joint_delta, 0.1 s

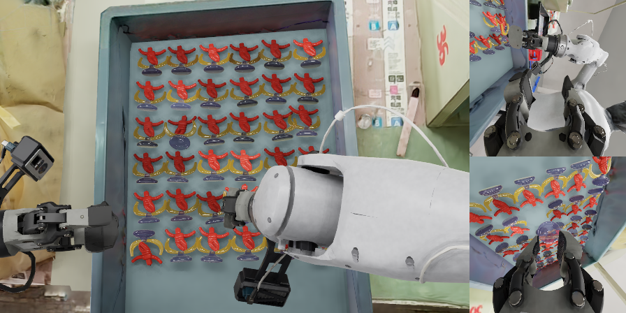R joints 22 -82 -40 -93 -83 -32 -3, 383 62 138, 9 36 -93, 12 92 37, 29. L joints -3 -11 27 -97 -79 -24 -60, 354 218 289, 14 -97 -19, 14 -17 98, 46. Camera 290 -6 897, 23 10 -97, 1 -99 -11

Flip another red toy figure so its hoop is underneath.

R509676506345484648551495 L508502506473501504530501
